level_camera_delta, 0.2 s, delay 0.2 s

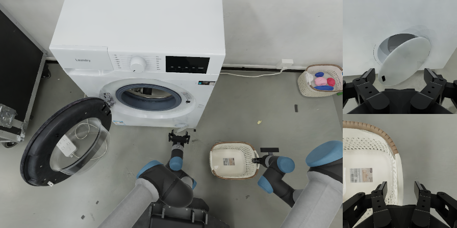R 546 1203 126, 0 98 18, 100 0 0, 49. L 59 1287 331, 11 53 84, 99 0 -13, 85. Camera 1374, 0 94 34, 100 0 0

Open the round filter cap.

R500500500500500500499 L517500484499500500501
